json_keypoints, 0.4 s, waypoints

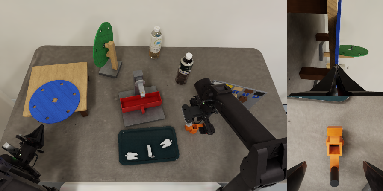R 314 -243 103, -1 0 -100, 98 17 0, 79. L 278 418 116, 98 -21 -8, 8 2 100, 0. Camera 1 3 873, 50 -1 -87, 0 -100 1
{"right": {"points": [314.4, -242.9, 223.3, 264.9, -251.2, 103.6, 362.7, -234.0, 103.1]}, "left": {"points": [160.9, 442.3, 125.2, 278.8, 417.8, 126.2, 277.2, 417.4, 106.2]}}

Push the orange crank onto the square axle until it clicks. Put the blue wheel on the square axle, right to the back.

{"right": {"points": [314.5, -243.3, 223.5, 264.8, -251.6, 103.7, 362.9, -234.2, 103.3]}, "left": {"points": [162.1, 441.8, 127.0, 279.8, 416.2, 129.5, 278.5, 416.2, 109.5]}}
